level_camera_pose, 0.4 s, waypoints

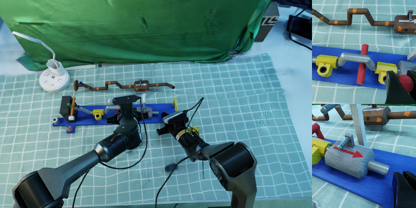R 49 867 360, -48 40 78, 87 14 46, 5. L -98 755 333, -14 73 67, 99 5 16, 18. Camera 902, 1 90 43, 100 -2 0
R512717340452540578587514546005 L475689333486573567599505516018

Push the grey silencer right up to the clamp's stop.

R512719344450534579586524544000 L476690334486571569599505515002
